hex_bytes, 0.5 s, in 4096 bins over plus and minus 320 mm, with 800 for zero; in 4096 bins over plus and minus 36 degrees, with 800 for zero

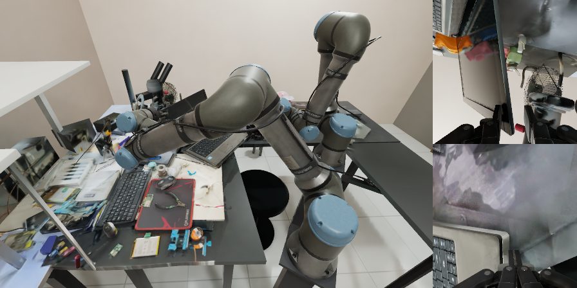R 191 674 953, -40 87 30, 70 50 -52, 1. L -274 474 898, 18 37 91, -97 21 10, 30. Camera 695, 0 60 80, 100 0 0

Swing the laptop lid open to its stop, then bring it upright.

800800800800800800FFF81D88C8587877E5614A8E
